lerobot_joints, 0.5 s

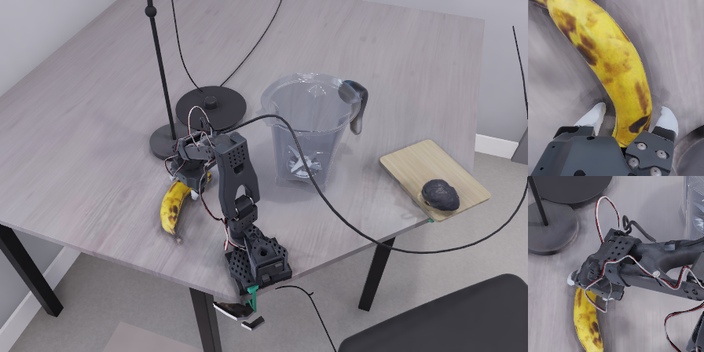R joints -20 8 28 45 13, 200 69 15, 11 3 -99, 86 49 11, 52. Camera -449 163 742, 63 -25 -73, -37 -93 0
{"j1.pos": -20.1, "j2.pos": 8.5, "j3.pos": 28.4, "j4.pos": 45.5, "j5.pos": 12.8, "grip.pos": 45}

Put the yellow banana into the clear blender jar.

{"j1.pos": -20.7, "j2.pos": 14.4, "j3.pos": 21.7, "j4.pos": 46.1, "j5.pos": 12.9, "grip.pos": 23}
